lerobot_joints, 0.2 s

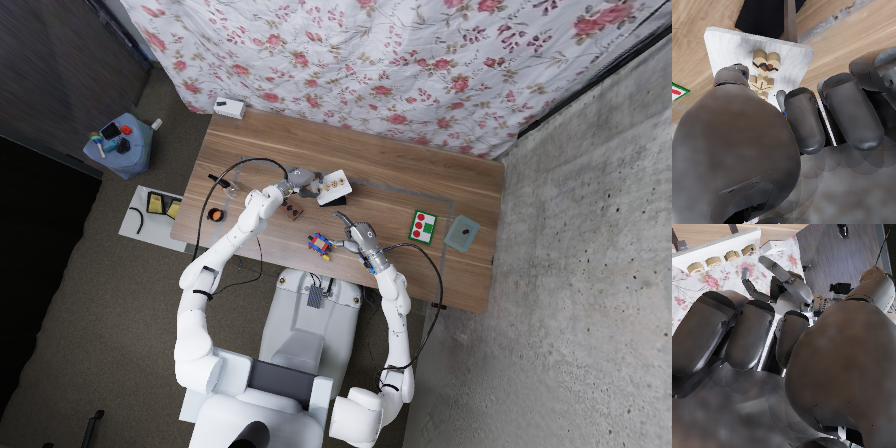R joints -62 -32 -5 -119 -9 14 24, 488 -28 303, 5 89 -45, -95 -10 -31, 82, tips -37 -124 236, -36 -221 234, 0 -139 141, 17 -145 132, 34 -150 121. L joints 20 35 35 -104 35 24 -47, 646 76 215, 0 -34 -94, 100 6 -3, 40, tips -44 144 235, -44 196 235, -8 139 139, 10 147 132, 30 150 125. Camera 310 -83 1305, 19 5 -98, 25 -97 0
{"right_j1.pos": -61.7, "right_j2.pos": -31.6, "right_j3.pos": -4.7, "right_j4.pos": -119.0, "right_j5.pos": -9.1, "right_j6.pos": 13.8, "right_j7.pos": 24.3, "right_grip.pos": 86, "right_thumb_x.pos": -37.0, "right_thumb_y.pos": -124.0, "right_thumb_z.pos": 236.0, "right_index_x.pos": -36.0, "right_index_y.pos": -220.8, "right_index_z.pos": 233.7, "right_middle_x.pos": -0.3, "right_middle_y.pos": -139.0, "right_middle_z.pos": 141.4, "right_ring_x.pos": 17.4, "right_ring_y.pos": -144.6, "right_ring_z.pos": 131.6, "right_little_x.pos": 34.0, "right_little_y.pos": -149.8, "right_little_z.pos": 121.2, "left_j1.pos": 20.2, "left_j2.pos": 34.9, "left_j3.pos": 35.1, "left_j4.pos": -104.1, "left_j5.pos": 35.4, "left_j6.pos": 23.5, "left_j7.pos": -46.9, "left_grip.pos": 41, "left_thumb_x.pos": -43.6, "left_thumb_y.pos": 144.2, "left_thumb_z.pos": 235.1, "left_index_x.pos": -43.6, "left_index_y.pos": 195.8, "left_index_z.pos": 234.8, "left_middle_x.pos": -8.4, "left_middle_y.pos": 139.1, "left_middle_z.pos": 139.4, "left_ring_x.pos": 9.9, "left_ring_y.pos": 146.7, "left_ring_z.pos": 132.5, "left_little_x.pos": 30.1, "left_little_y.pos": 149.7, "left_little_z.pos": 124.9}

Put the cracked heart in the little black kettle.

{"right_j1.pos": -61.7, "right_j2.pos": -31.6, "right_j3.pos": -4.7, "right_j4.pos": -119.0, "right_j5.pos": -9.1, "right_j6.pos": 13.8, "right_j7.pos": 24.3, "right_grip.pos": 89, "right_thumb_x.pos": -37.0, "right_thumb_y.pos": -124.0, "right_thumb_z.pos": 236.0, "right_index_x.pos": -36.0, "right_index_y.pos": -220.7, "right_index_z.pos": 233.8, "right_middle_x.pos": -0.3, "right_middle_y.pos": -139.0, "right_middle_z.pos": 141.4, "right_ring_x.pos": 17.4, "right_ring_y.pos": -144.6, "right_ring_z.pos": 131.6, "right_little_x.pos": 34.0, "right_little_y.pos": -149.8, "right_little_z.pos": 121.2, "left_j1.pos": 22.1, "left_j2.pos": 34.5, "left_j3.pos": 35.6, "left_j4.pos": -102.8, "left_j5.pos": 35.8, "left_j6.pos": 23.0, "left_j7.pos": -44.5, "left_grip.pos": 32, "left_thumb_x.pos": -41.9, "left_thumb_y.pos": 147.7, "left_thumb_z.pos": 234.3, "left_index_x.pos": -41.8, "left_index_y.pos": 190.9, "left_index_z.pos": 234.1, "left_middle_x.pos": -8.4, "left_middle_y.pos": 139.1, "left_middle_z.pos": 139.4, "left_ring_x.pos": 9.9, "left_ring_y.pos": 146.7, "left_ring_z.pos": 132.5, "left_little_x.pos": 30.1, "left_little_y.pos": 149.7, "left_little_z.pos": 124.9}
